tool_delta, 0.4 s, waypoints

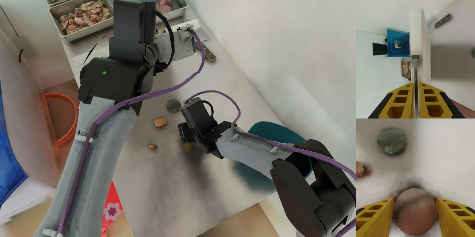R 54 727 358, -13 81 57, 96 -4 27, 58. L -61 390 403, 5 51 86, 23 83 -51, 4. Camera 750, 0 88 47, 100 0 0

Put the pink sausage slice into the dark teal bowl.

R541542392499503511495 L508488500506504498496
